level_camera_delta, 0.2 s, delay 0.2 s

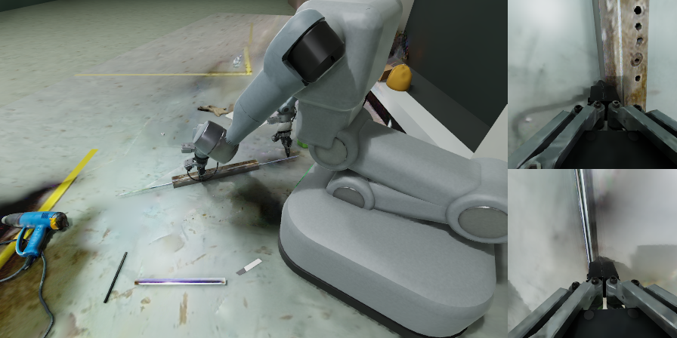R 192 857 1155, 15 96 -25, -27 28 92, 0. L -265 857 955, -19 97 13, -22 -17 96, 0. Camera 877, 0 63 77, 100 0 0

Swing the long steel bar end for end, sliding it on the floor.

R503500489494495499500 L500496506504497499500
